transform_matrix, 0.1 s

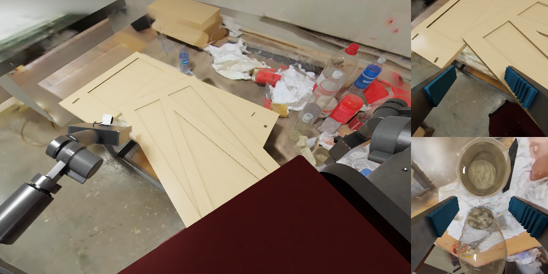R 71 -670 102, -3 -4 -100, -11 -99 4, 73. L 569 7 207, 59 -35 -72, -59 -81 -8, 74. Base. Head -31 57. Camera 47 -42 794, 46 -29 -84, -53 -85 1
right matrix: 0.994 -0.105 -0.026 0.071 -0.106 -0.994 -0.040 -0.670 -0.021 0.042 -0.999 0.102; gripper: 0.073
left matrix: 0.554 -0.587 0.591 0.569 -0.475 -0.805 -0.355 0.007 0.684 -0.084 -0.724 0.207; gripper: 0.074
base: 0.000 0.000 0.000
head: -0.549 0.999

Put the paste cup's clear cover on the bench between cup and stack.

right matrix: 0.996 -0.089 -0.026 0.071 -0.090 -0.995 -0.042 -0.671 -0.023 0.044 -0.999 0.099; gripper: 0.074
left matrix: 0.553 -0.587 0.592 0.569 -0.475 -0.805 -0.354 0.007 0.684 -0.085 -0.724 0.208
